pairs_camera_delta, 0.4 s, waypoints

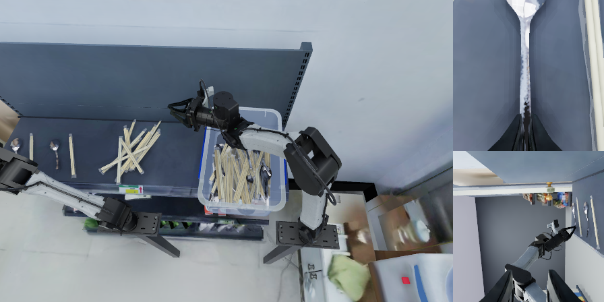R -169 -132 776, -96 -23 16, 2 51 86, 26. L -846 63 961, -19 -4 98, 93 -32 16, 7. Camera 884, 1 -49 -87

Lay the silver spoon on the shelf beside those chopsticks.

R: grip=+1 | L: position x=+0 y=+0 z=-1 rotation rx=-0.4 ry=+0.1 rz=-0.1 grip=+20
